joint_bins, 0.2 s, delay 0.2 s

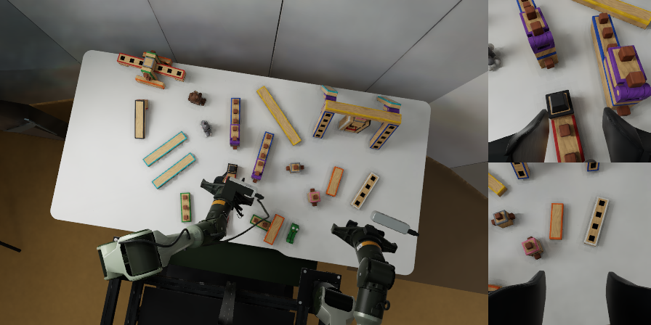R joints -8 52 -38 0 52 0, 216 -335 239, 44 -4 -90, -13 -99 -2, 46. L joints -65 112 -47 -85 -37 42, 292 23 77, 71 -11 -69, -18 -98 -3, 48. Camera 210 -23 1295, 11 2 -99, 18 -98 0

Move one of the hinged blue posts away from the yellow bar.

128 128 128 128 128 128 119 132 124 128 150 142 139 123
